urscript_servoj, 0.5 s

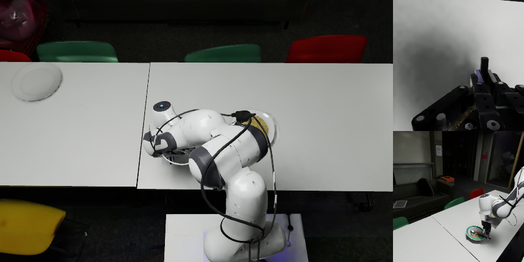R joints 9 22 22 -129 -4 137 29, 402 270 69, -23 -2 -97, -8 100 0, 9. Camera -121 142 1363, 46 1 -89, 0 -100 -1
servoj([0.1544, 0.3879, 0.3905, -2.2459, -0.0653, 2.3951, 0.5103])
rq_move(228)

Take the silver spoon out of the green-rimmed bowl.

servoj([0.1450, 0.2797, 0.4050, -2.2499, -0.0076, 2.2987, 0.4768])
rq_move(255)
